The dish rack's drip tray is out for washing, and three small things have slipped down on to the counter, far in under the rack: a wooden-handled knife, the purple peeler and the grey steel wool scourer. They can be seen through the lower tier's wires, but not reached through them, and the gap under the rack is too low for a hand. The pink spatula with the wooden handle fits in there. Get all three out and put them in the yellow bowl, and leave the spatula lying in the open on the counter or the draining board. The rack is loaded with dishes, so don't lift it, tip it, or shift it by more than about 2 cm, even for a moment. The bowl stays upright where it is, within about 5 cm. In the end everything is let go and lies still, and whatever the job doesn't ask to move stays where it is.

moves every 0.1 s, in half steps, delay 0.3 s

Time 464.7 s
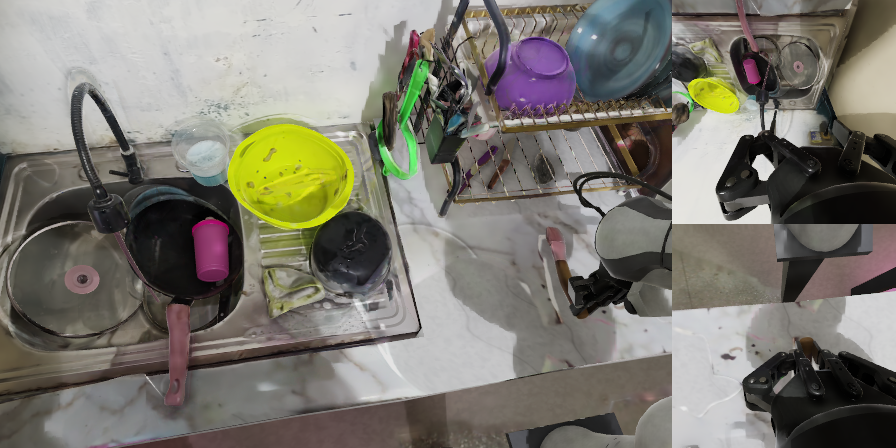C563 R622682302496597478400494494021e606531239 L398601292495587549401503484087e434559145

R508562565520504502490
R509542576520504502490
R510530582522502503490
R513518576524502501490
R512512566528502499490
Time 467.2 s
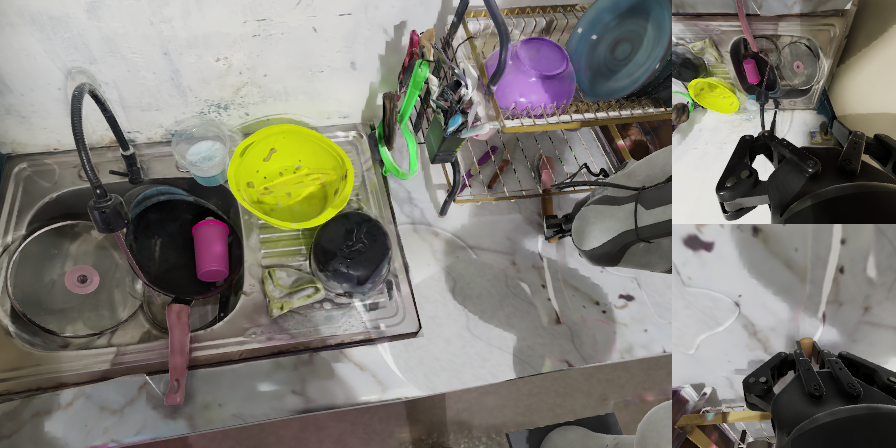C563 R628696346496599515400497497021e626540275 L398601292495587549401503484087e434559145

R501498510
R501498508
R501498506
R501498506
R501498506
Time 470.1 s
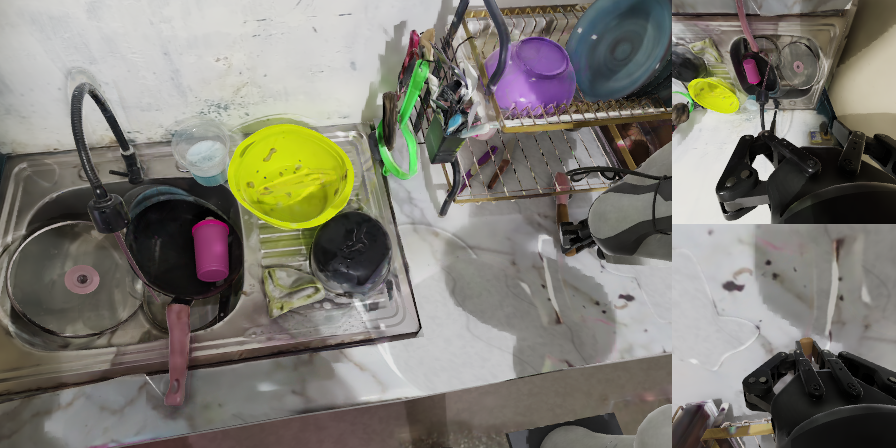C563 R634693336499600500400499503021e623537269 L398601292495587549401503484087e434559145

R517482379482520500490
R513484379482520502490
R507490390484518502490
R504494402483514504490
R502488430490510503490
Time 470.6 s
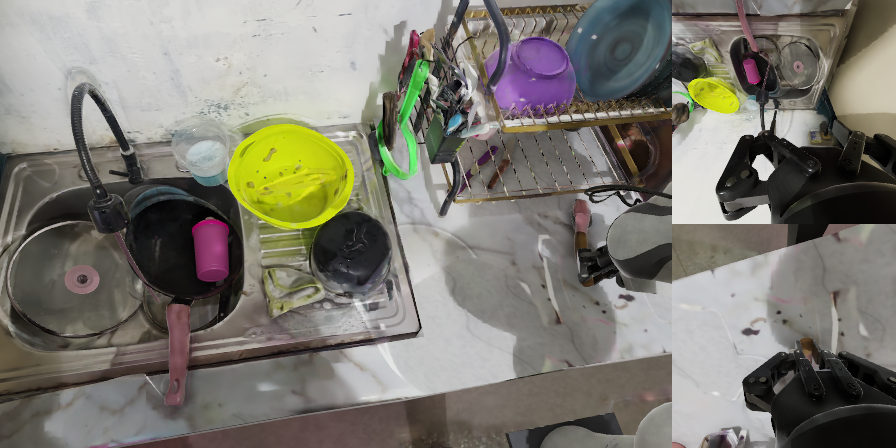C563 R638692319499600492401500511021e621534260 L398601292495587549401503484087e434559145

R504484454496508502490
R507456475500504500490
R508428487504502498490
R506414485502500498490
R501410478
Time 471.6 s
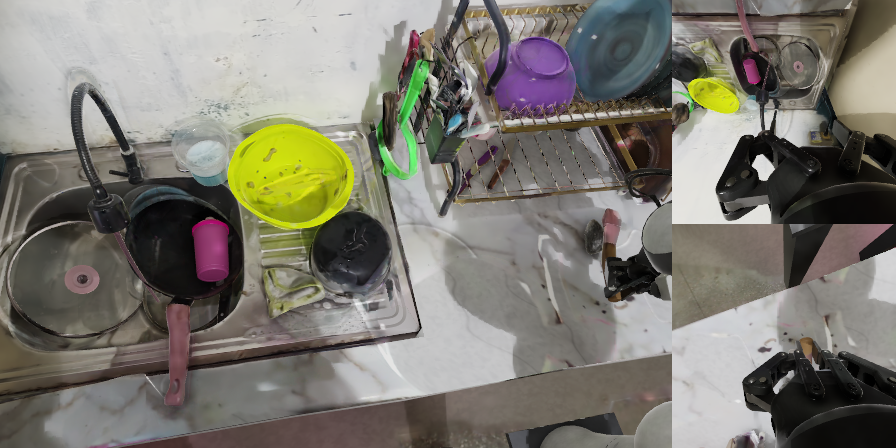C563 R639679309497599487401499516021e614531240 L398601292495587549401503484087e434559145

R435486458488474501490
R433488454486474500490
R430490447484470502490
R440492450484474502490
R447510455486478500490
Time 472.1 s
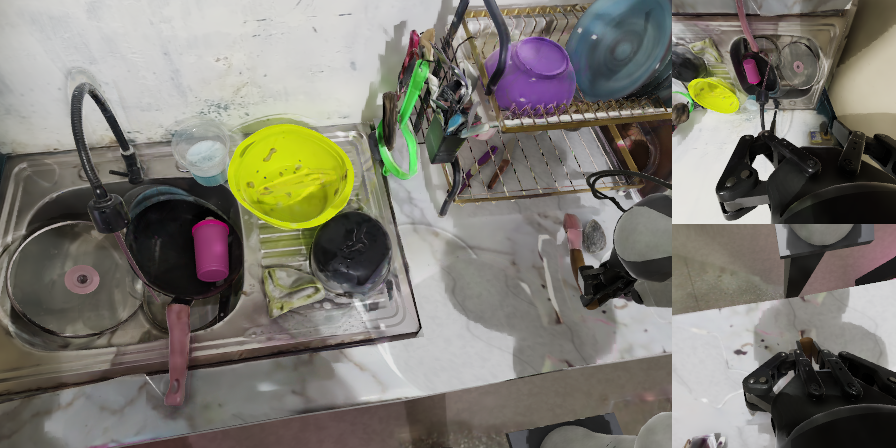C563 R624677304498598479400498499021e610531234 L398601292495587549401503484087e434559145

R455530458488482503490
R469558472494488503490
R481582490498494504490
R493570495
R495574507504500502490
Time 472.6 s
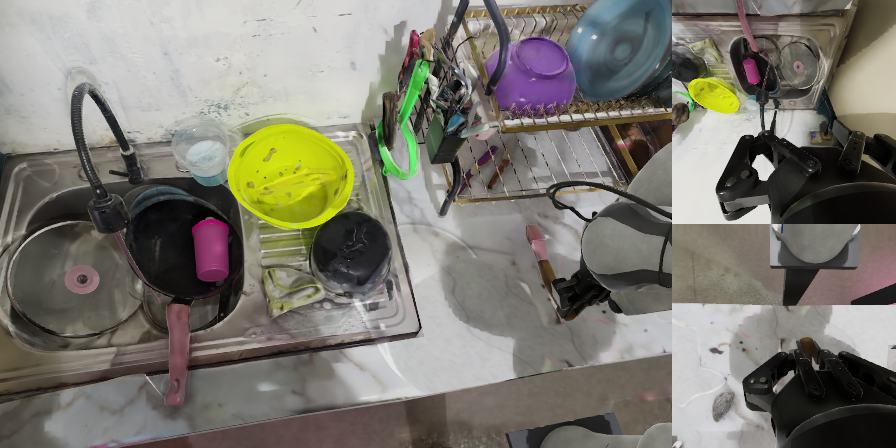C563 R613678299500596473402496483021e609531234 L398601292495587549401503484087e434559145

R499576522510500501490
R501572540514500502490
R504568551516500502490
R506546567514502500490
R504528581512502499490
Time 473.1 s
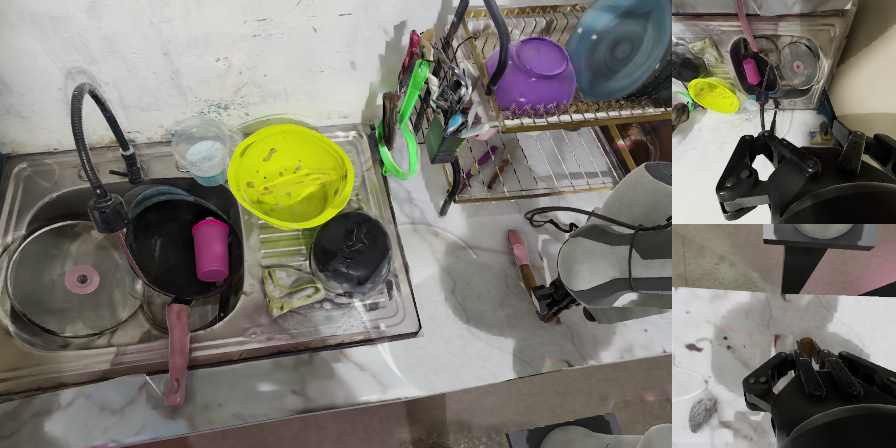C563 R611689302499597478402494481021e612531248 L398601292495587549401503484087e434559145

R505514579516502498490
R505506571520504498490
R506508553524504499490
R505512539524504499490
R503514539520504500490
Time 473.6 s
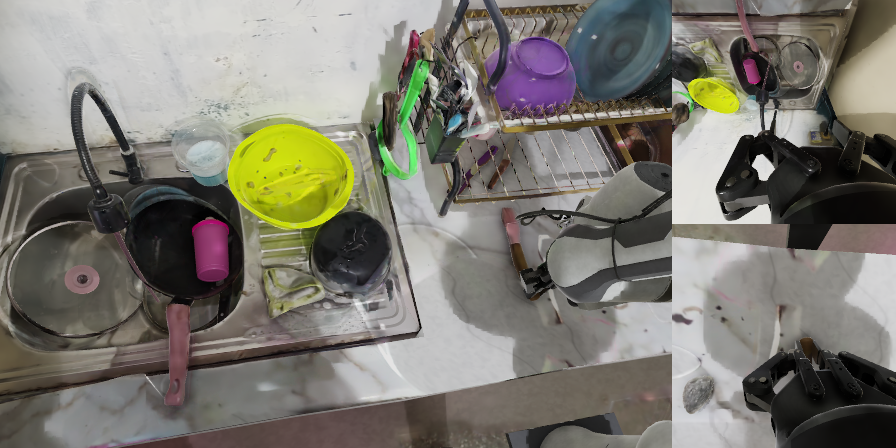C563 R610695316497599489402495479021e615534262 L398601292495587549401503484087e434559145

R501514540514504500490
R500512546512504499490
R499508558510504501490
R494506564512502501490
R494506570512502501490
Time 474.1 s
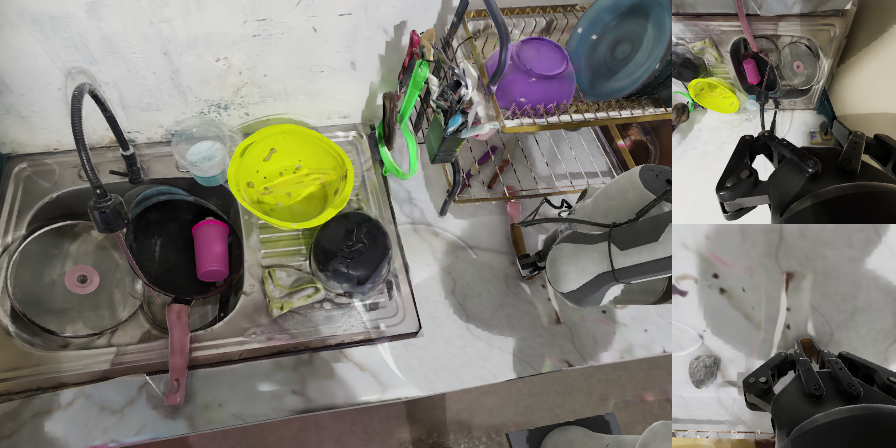C563 R611696326497600503402498480021e616536267 L398601292495587549401503484087e434559145

R494504568512502501490
R494502564512502499490
R495500556510502499490
R495498538508502499490
R496498532506502501490
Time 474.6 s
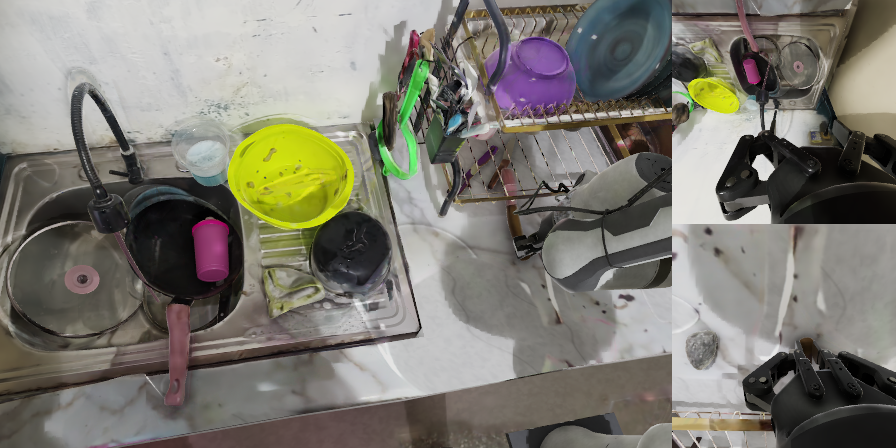C563 R611697337496599510402498480021e617538273 L398601292495587549401503484087e434559145

R497496528506502501490
R497496528506502501490
R497496526506502501490
R497496526506502501490
R497496526506502501490
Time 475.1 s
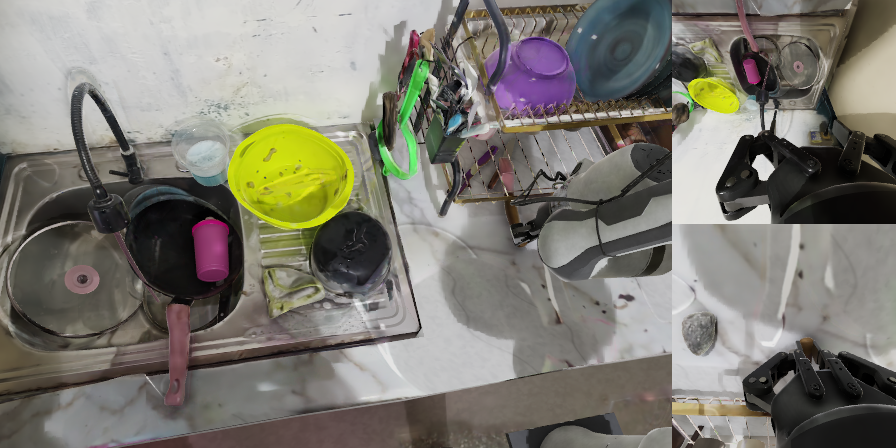C563 R611696344496599513402499480021e617540276 L398601292495587549401503484087e434559145

R497496524506502499490
R498498518506502499490
R497498512
R495498507
R495498505
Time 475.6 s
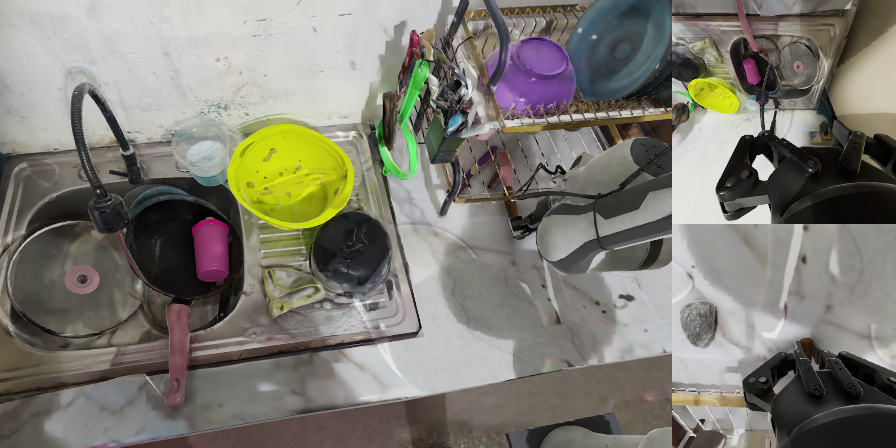C563 R611696347496599516402499480021e617540277 L398601292495587549401503484087e434559145

R495498505
R495498505
R497498506
R498498504
hold
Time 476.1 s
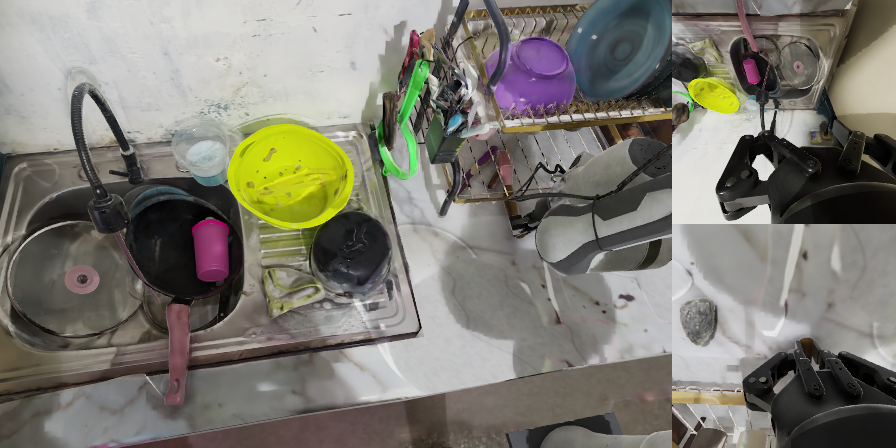C563 R610696348497599517402500480021e617540277 L398601292495587549401503484087e434559145

hold
hold
hold
R500494502492500499490
R502490504486500496490
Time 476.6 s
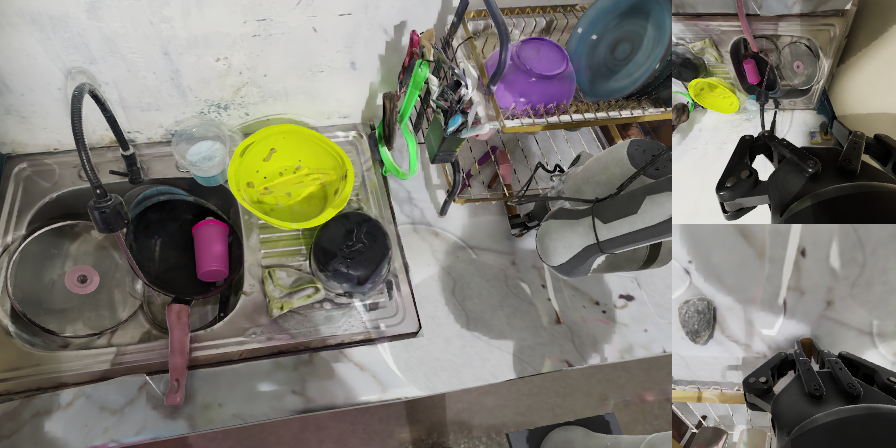C563 R610696349497598518402500481021e616540277 L398601292495587549401503484087e434559145

R500490500476500495490
R501490492470500494490
R504486484476500495490
R505480478486502496490
R512480449490504497490
R520478420490504497490
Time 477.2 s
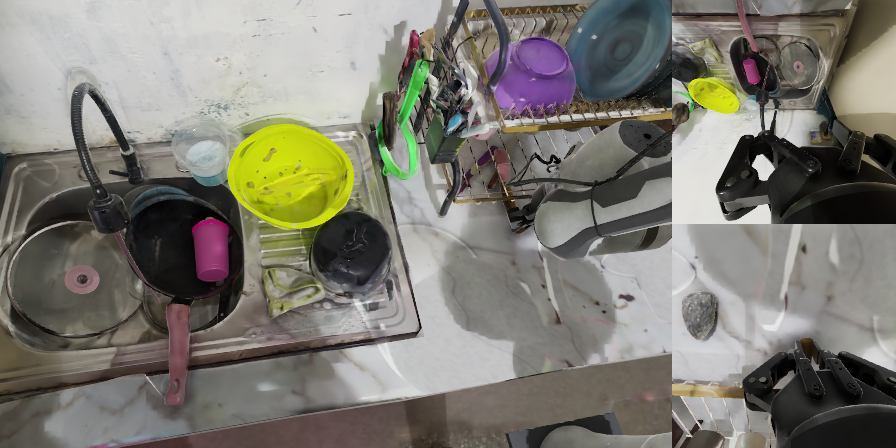C563 R610695351499599510402501481021e616540277 L398601292495587549401503484087e434559145

R525482392490506497490
R527482376488506499490
R528482372490508499490
R527480374490508499490
R529476375488510499490
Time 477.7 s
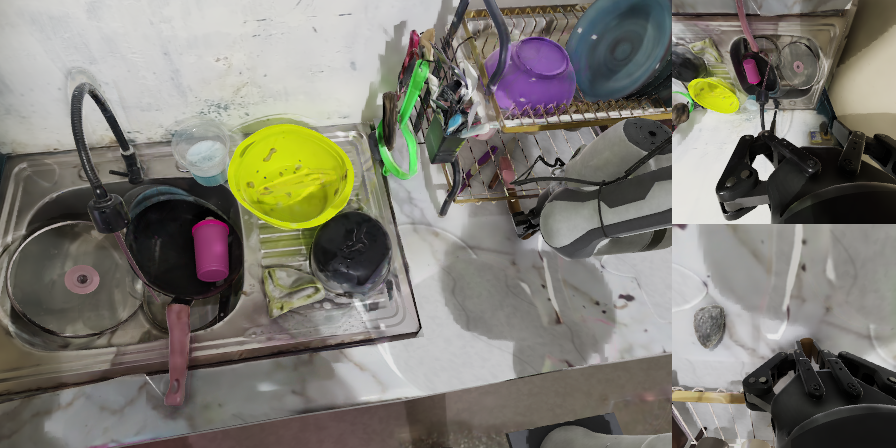C563 R612694345500600506402501483021e616539273 L398601292495587549401503484087e434559145

R529472377486510498490
R527466374480512498490
R525460374474512499490
R518464403480510500490
R516468403478510501490
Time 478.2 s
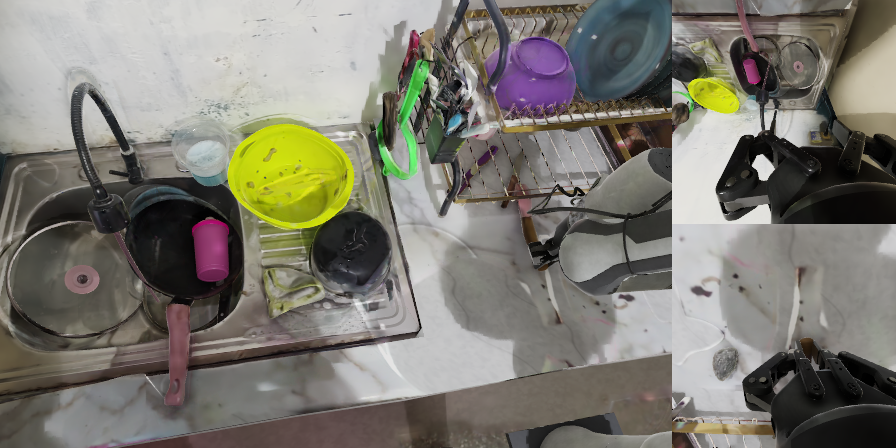C563 R617692327501600501401501486021e616534262 L398601292495587549401503484087e434559145

R515474393473510503490
R512480401475508505490
R509482408475508507490
R507484412473506509490
R506484430479504508490
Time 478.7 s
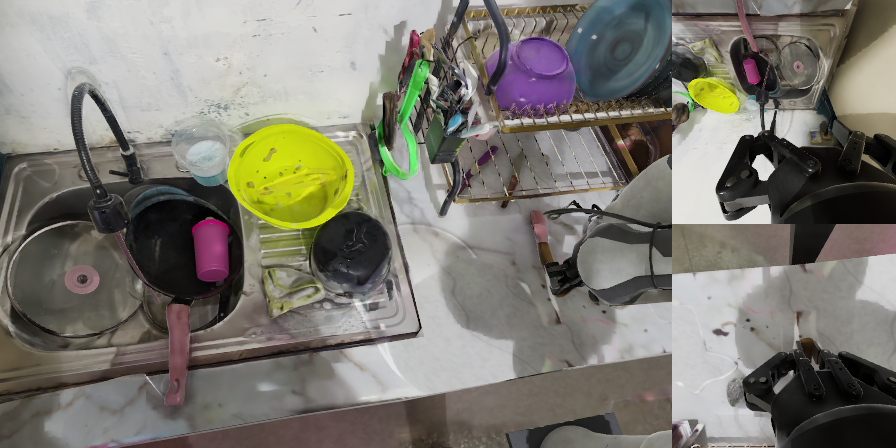C563 R620688312502599488400501492021e615531250 L398601292495587549401503484087e434559145

R504484446485502508490
R500468464493500507490
R499450474497500508490
R497438471497500508490
R496434467495498507490
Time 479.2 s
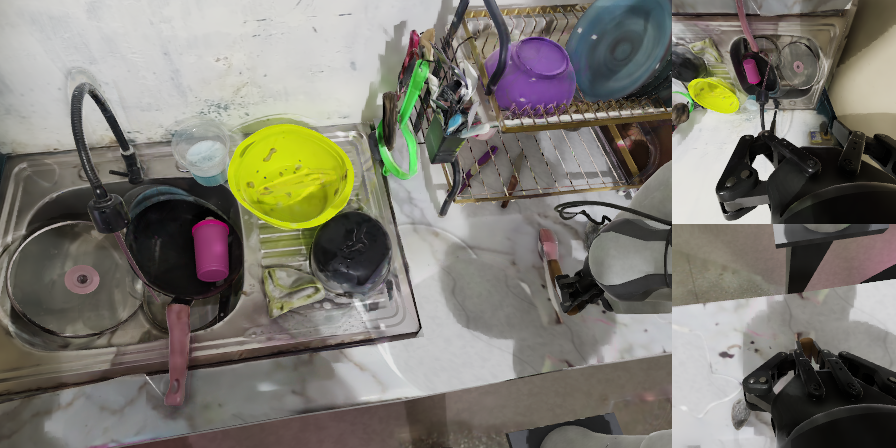C563 R622686304501598478400500496021e615531244 L398601292495587549401503484087e434559145

R469452456489484507490
R440472448485472506490
R430488449485470506490
R418504444483466506490
R415516439481462506490
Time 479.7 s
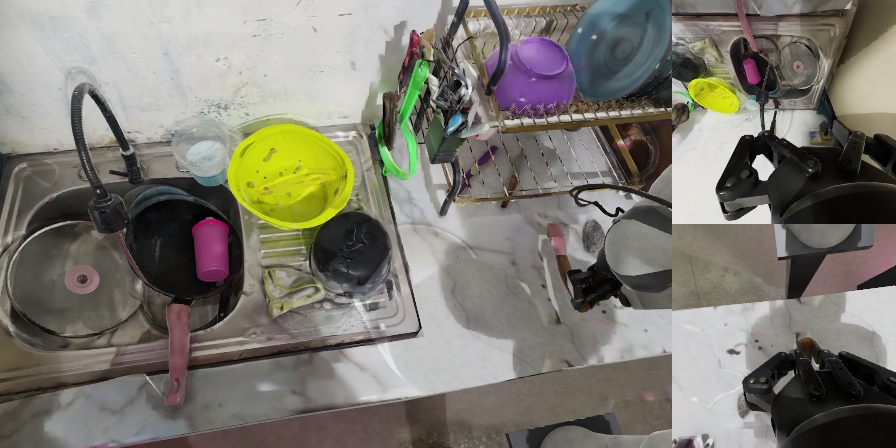C563 R621678304501597478400499493021e614531235 L398601292495587549401503484087e434559145

R433544452485470506490
R453570468491480507490
R477564477493490507490
R487574492499496508490
R489580507505498509490
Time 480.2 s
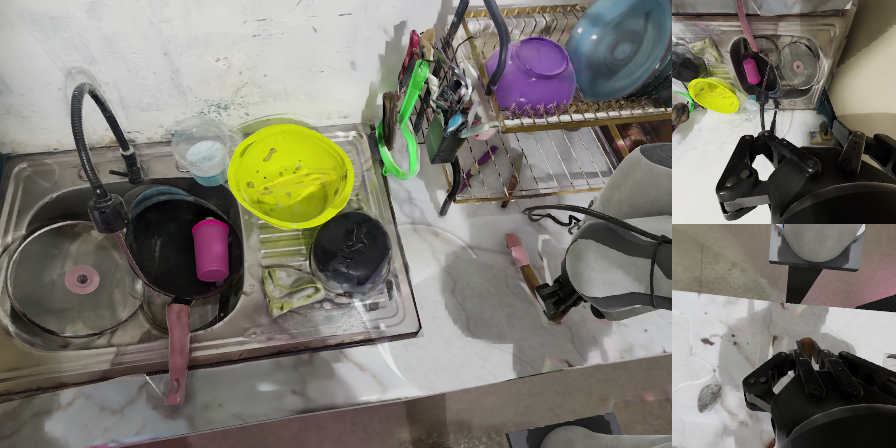C563 R608679299506596474404499474021e612531235 L398601292495587549401503484087e434559145

R489580527511498509490
R489576537513498510490
R492556553511498507490
R494534568507498505490
R497520556
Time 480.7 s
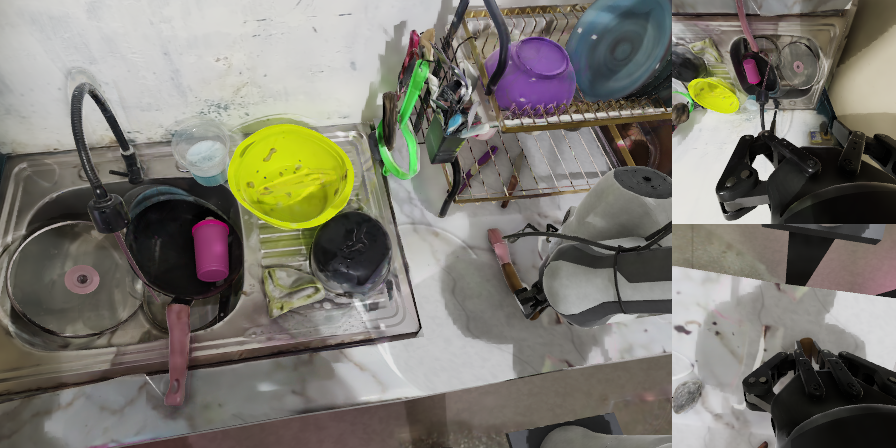C563 R604691304503598482404498471021e612531250 L398601292495587549401503484087e434559145

R498510548508500503490
R499508540516500504490
R500510532520500504490
R503514525520500504490
R503516527516500504490
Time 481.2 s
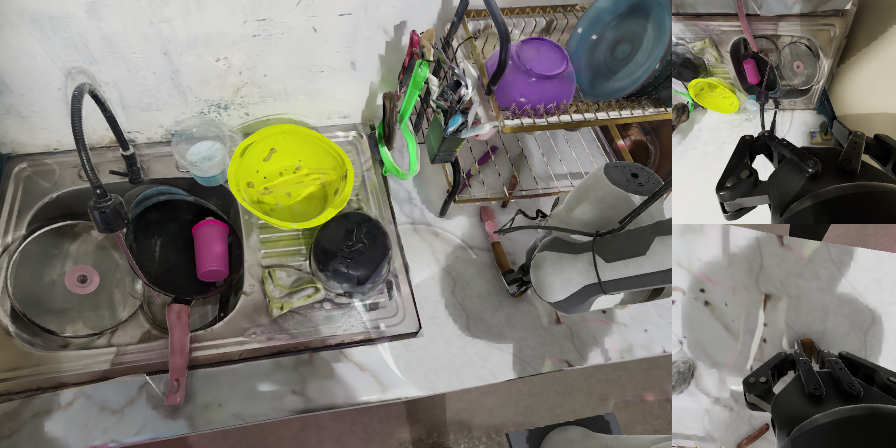C563 R602695317500600491404497471021e612534262 L398601292495587549401503484087e434559145

R502516531512500501490
R499514540510502501490
R496512550510502503490
R491512559510502503490
R490512563510500503490
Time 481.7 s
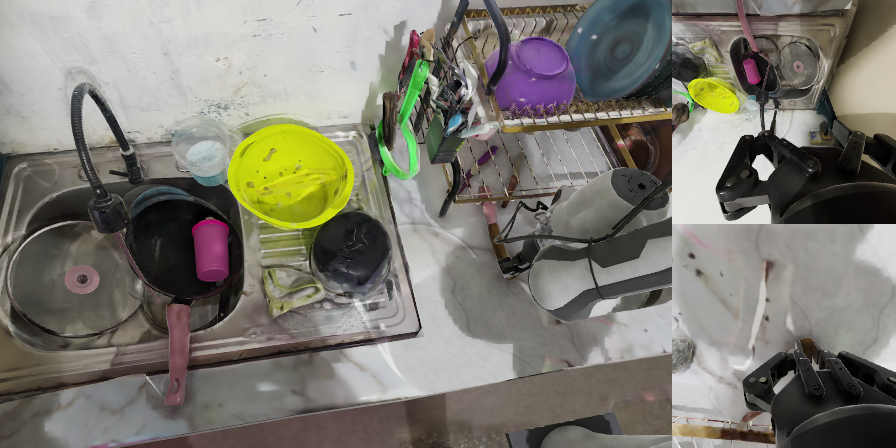C563 R601696325498600505405499470021e612536266 L398601292495587549401503484087e434559145

R492508564512500503490
R493506558510500501490
R494504550508500501490
R496502532
R497502526504500500490
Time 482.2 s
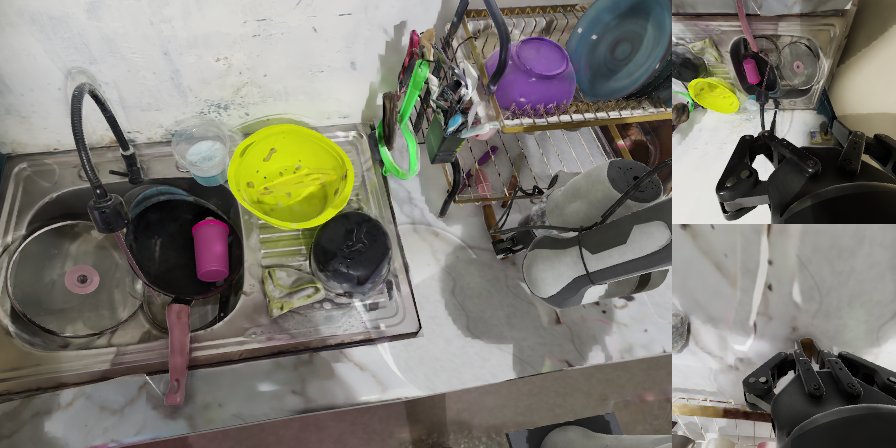C563 R600696337496599514404500470021e612538272 L398601292495587549401503484087e434559145

R497502522504500500490
R498502520504500500490
R498500520504500500490
R498500518
R498500518504502500490
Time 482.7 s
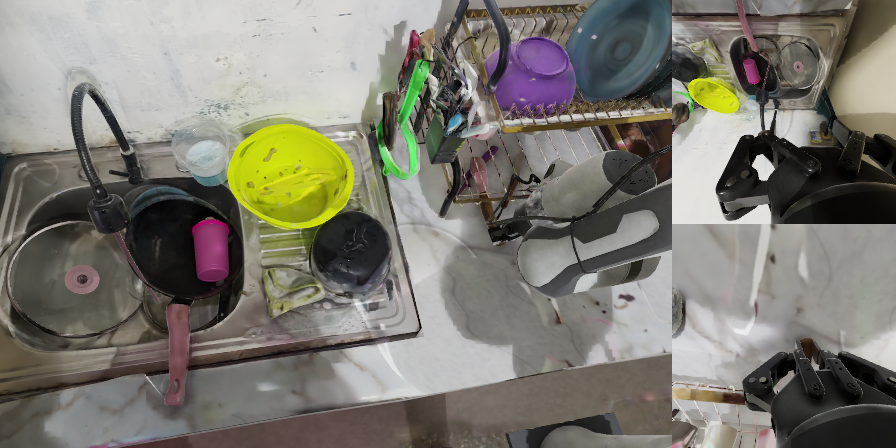C563 R599696344495598518405501470021e611540276 L398601292495587549401503484087e434559145

R498500518
R498502514
R501504508
R502504502
R502504498
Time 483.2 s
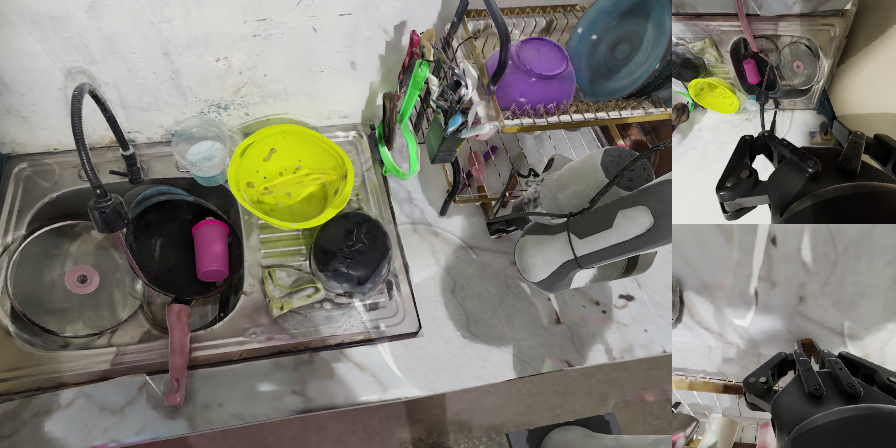C563 R598695348495598521405502470021e611540277 L398601292495587549401503484087e434559145

R502504496
R502504496
R502504496
R502504496
R500504496
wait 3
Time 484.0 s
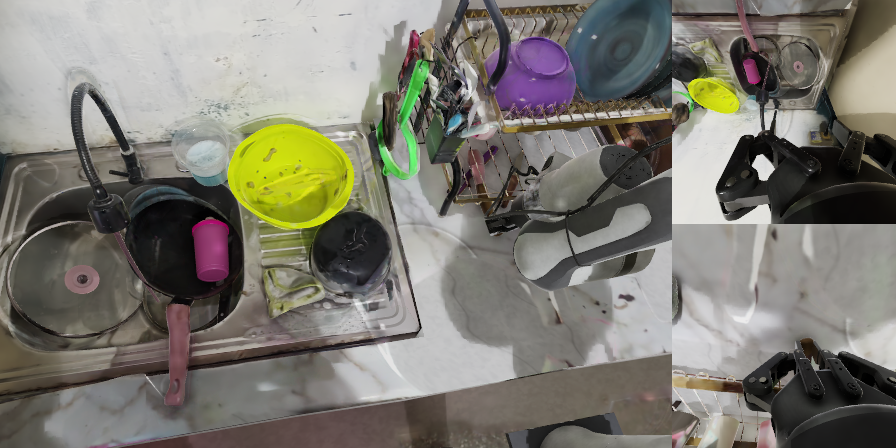C563 R598695348495598522404502471021e611541277 L398601292495587549401503484087e434559145

hold
hold
hold
hold
hold
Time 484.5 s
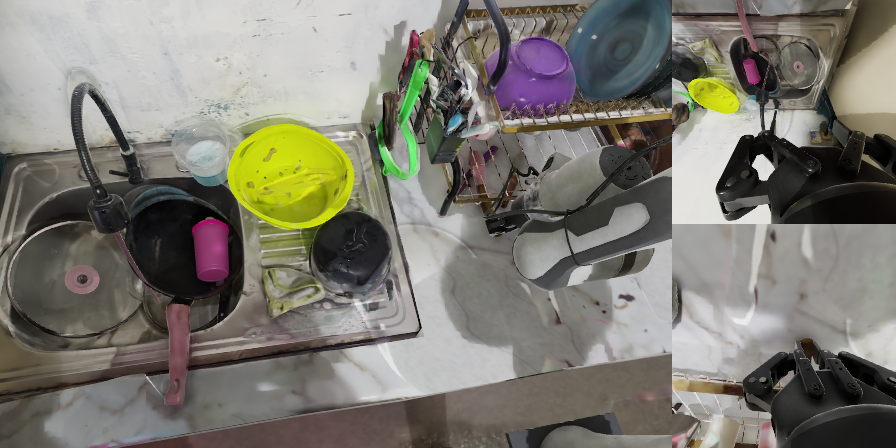C563 R598695348495598521404501472021e611541277 L398601292495587549401503484087e434559145

hold
R514486498498500498490
R527474495494504497490
R548478486492510497490
R565482476492514497490
R580486469494516497490
R585492462496518498490
R563494463492512497490
R536494470486508496490
R515492478482502498490
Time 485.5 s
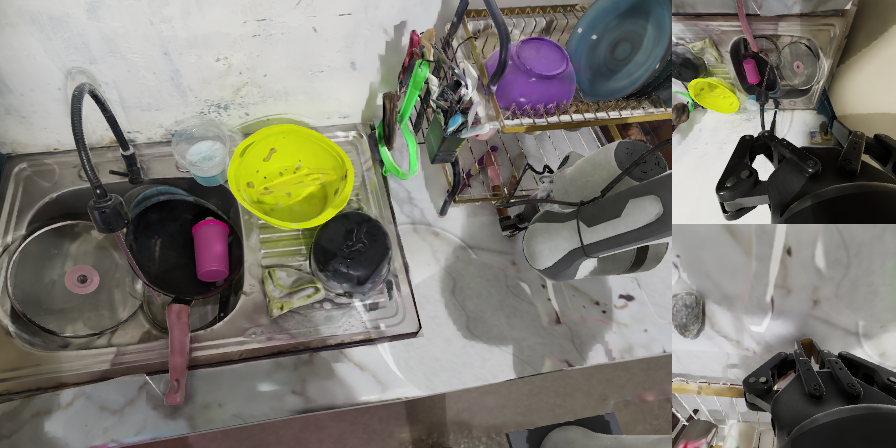C563 R607695347498598518402502479021e612540276 L398601292495587549401503484087e434559145

R504490484480500498490
R504486482484500498490
R505484478490502499490
R509484455492502499490
R514484435492504499490
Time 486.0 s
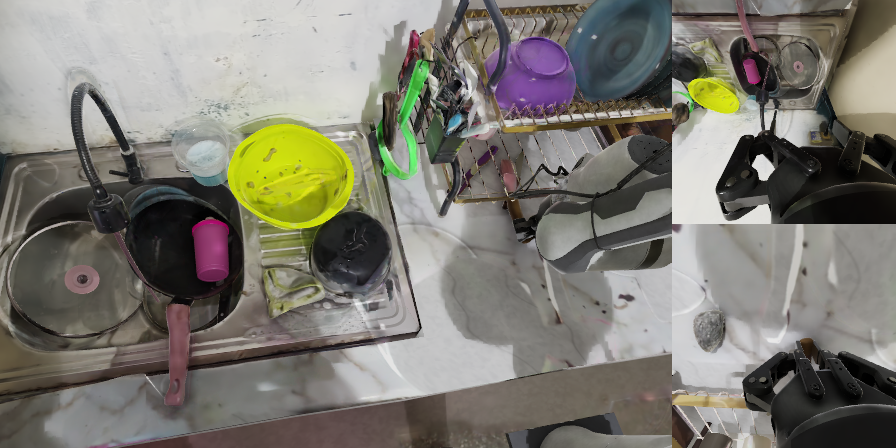C563 R612695345500599512402502483021e614539274 L398601292495587549401503484087e434559145

R516482415490504501490
R518482401488504501490
R517480395486504500490
R517480393484504500490
R519480392482506500490
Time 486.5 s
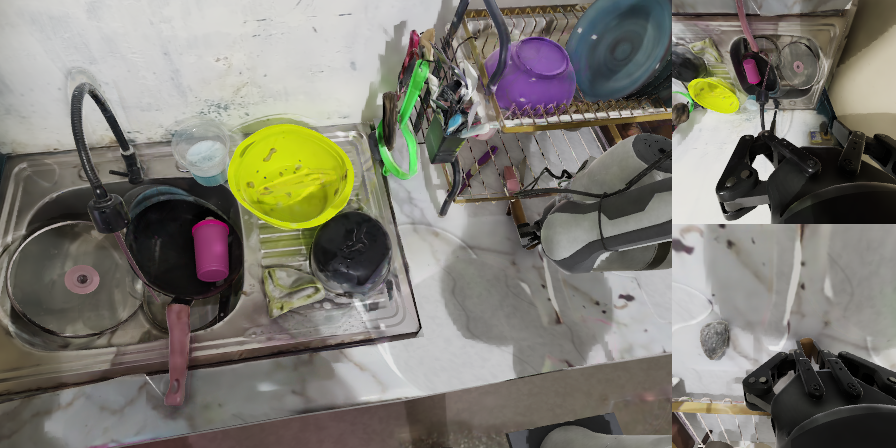C563 R614694339500600507401501484021e614537270 L398601292495587549401503484087e434559145

R519482392482506500490
R519484392482506500490
R521484392482506500490
R521480390476506501490
R522478388472508501490
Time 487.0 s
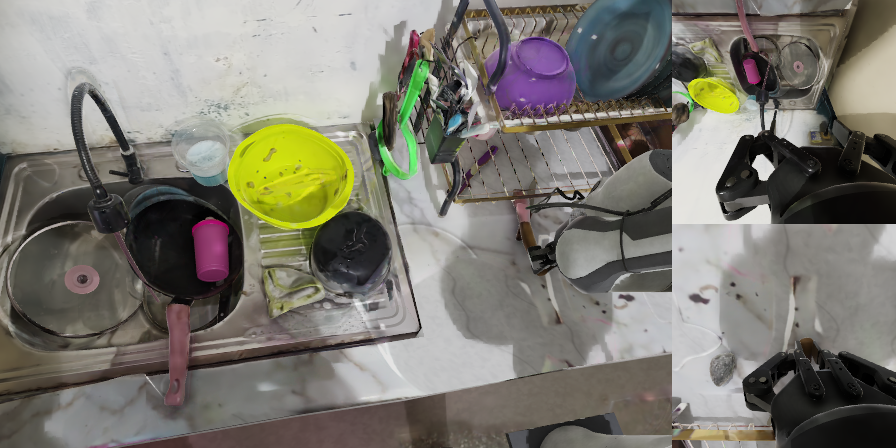C563 R615692324500600498401500486021e615534261 L398601292495587549401503484087e434559145

R519478395470506500490
R517482405472506501490
R514484431482504500490
R514486453490502501490
R511468473496502500490
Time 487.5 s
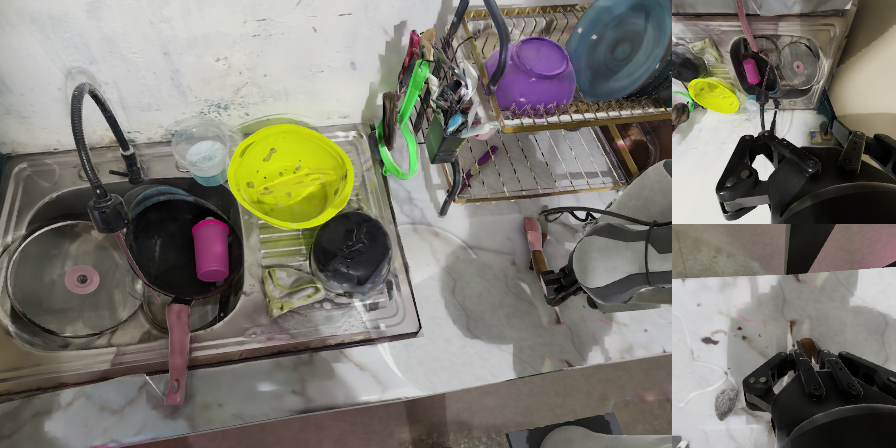C563 R617690308499599483401497490021e616532252 L398601292495587549401503484087e434559145

R512448485502502500490
R510436485502502500490
R510432481500502500490
R490448469494490499490
R475468461492482497490
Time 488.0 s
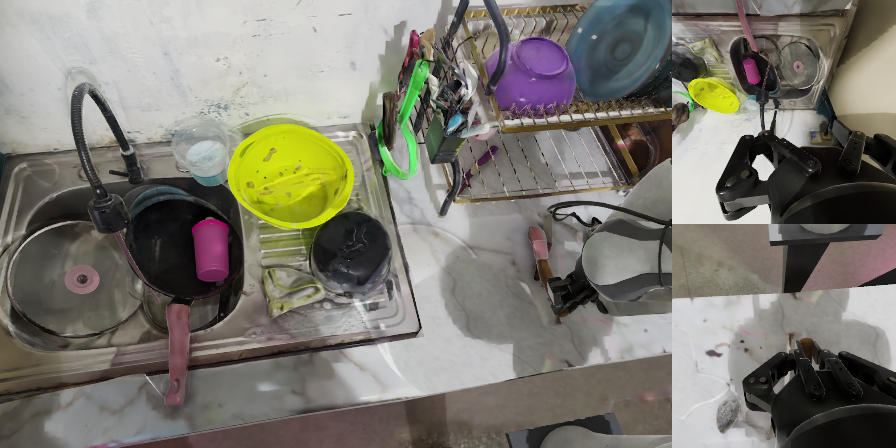C563 R618686304498597478400496492021e616531246 L398601292495587549401503484087e434559145

R465484457490478497490
R470494462492484497490
R474494467492486497490
R477492471494488499490
R479492473494488499490
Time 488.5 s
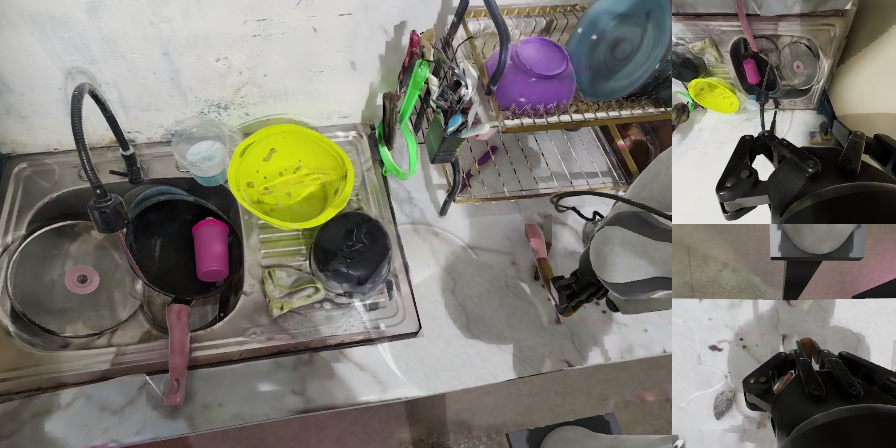C563 R614679302500597475401496484021e616530235 L398601292495587549401503484087e434559145

R483490478496490500490
R485490478496490498490
R487490478496490498490
R487490478496490498490
R488490480496492498490
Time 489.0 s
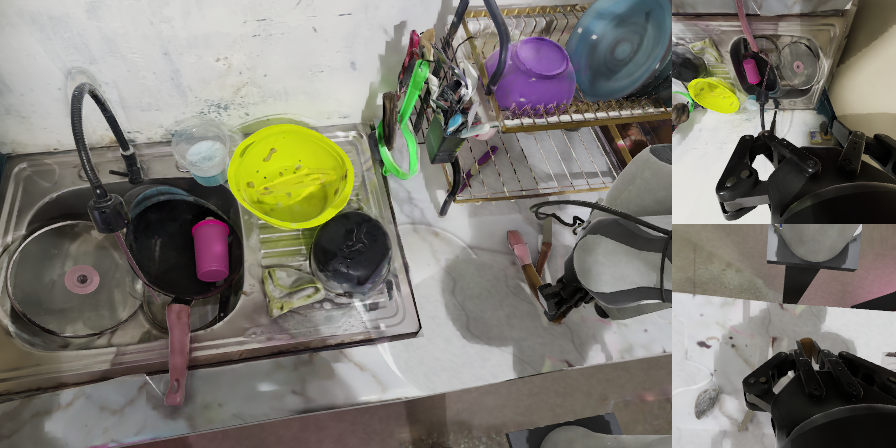C563 R609679299502596473403495476021e615531235 L398601292495587549401503484087e434559145

R494492483
R500492484
R504492486
R506492487
R506492487
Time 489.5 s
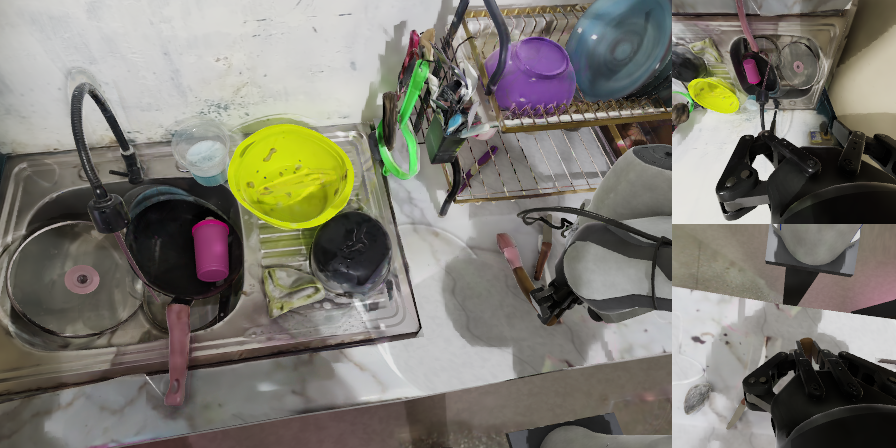C563 R606678298504596472404496471021e615531234 L398601292495587549401503484087e434559145

R506492487
R505494491
R505496493
R505500495
R504500497
R504502498
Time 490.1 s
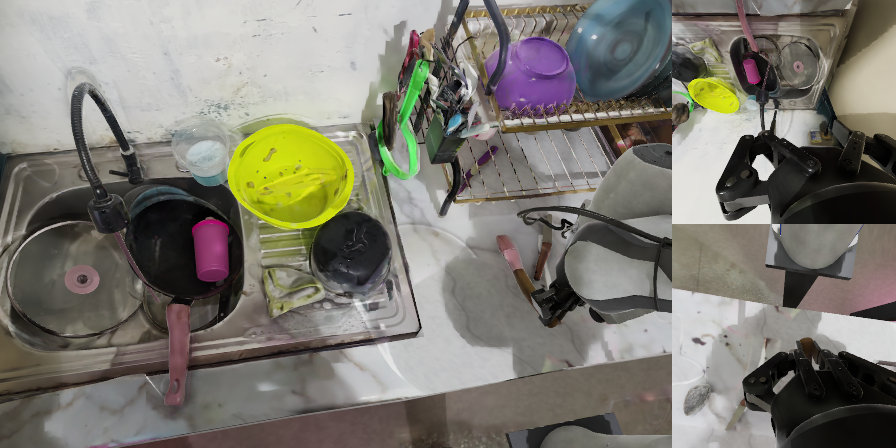C563 R606678297505596471405496471021e615531233 L398601292495587549401503484087e434559145

hold
hold
hold
hold
hold
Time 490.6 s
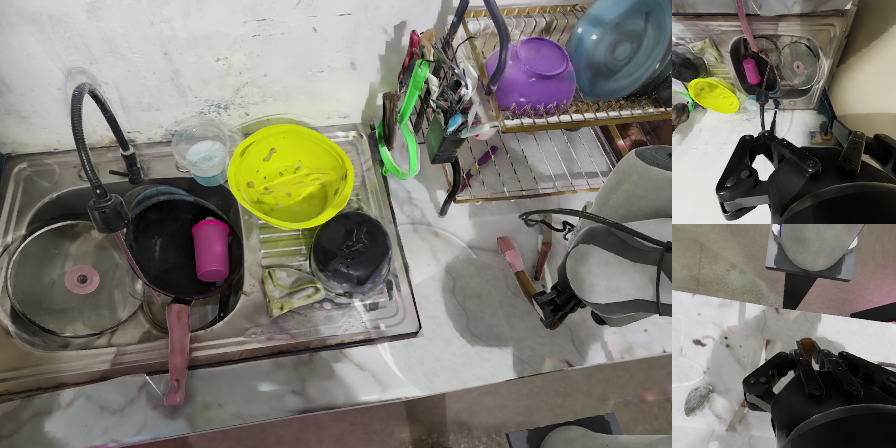C563 R606677296505596471405496471021e615531232 L398601292495587549401503484087e434559145

hold
R500532500
R500562500498500500490
R500576500
R498588518502500502490
R493592537510500503490
R491586561516500504490
R489578573518500504490
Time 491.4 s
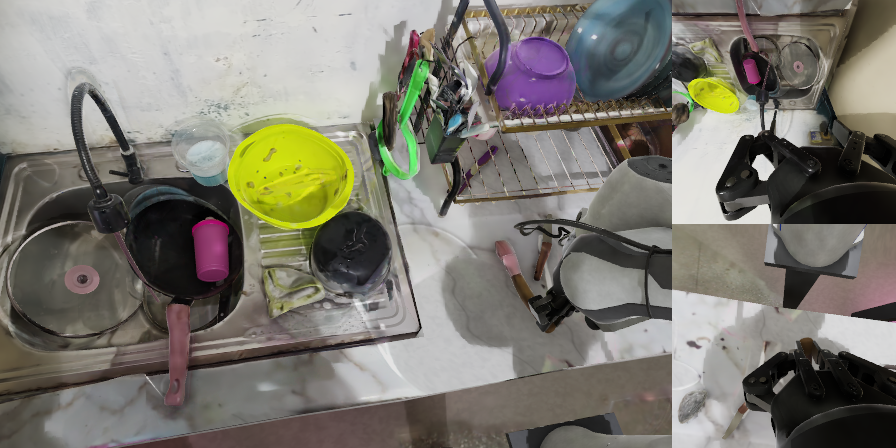C563 R606683296504596471404496471021e614531238 L398601292495587549401503484087e434559145

R487554589516500502490
R486534603514500502490
R490522583510500501490
R491514575514500502490
R492510566522500503490
